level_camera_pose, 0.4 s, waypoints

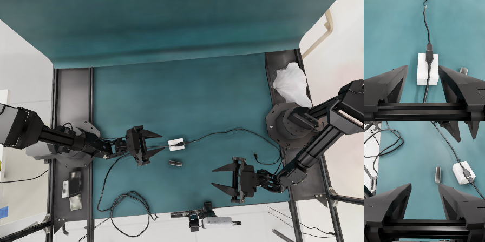R 114 821 -25, -91 40 7, 8 -1 100, 38. L -97 893 108, 88 43 19, 22 -2 -98, 42. Camera 1007, -1 98 22, 100 1 0
R529705244409540507508499600038 L476723277588543519522498402042

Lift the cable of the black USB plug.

L473722275590541517520498402042
